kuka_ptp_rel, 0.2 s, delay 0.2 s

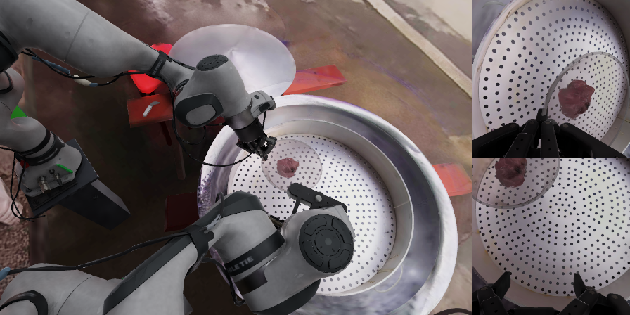R joints 33 -29 -59 -151 -22 143 -32, 428 -451 246, 23 12 -97, 40 -92 -2, 89. L joints -42 29 -1 -103 -21 156 -56, 541 -229 215, 20 -40 -89, 45 -77 45, 3. Camera 227 -464 902, 31 37 -88, 77 -64 0

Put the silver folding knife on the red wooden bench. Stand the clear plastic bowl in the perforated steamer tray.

R: PTP_REL {A1 2.27, A2 0.92, A3 -4.43, A4 2.89, A5 0.64, A6 -1.11, A7 -3.16}
L: PTP_REL {A1 -1.59, A2 3.99, A3 0.78, A4 3.23, A5 0.81, A6 0.59, A7 -1.98}
L: GRIP(0.5)
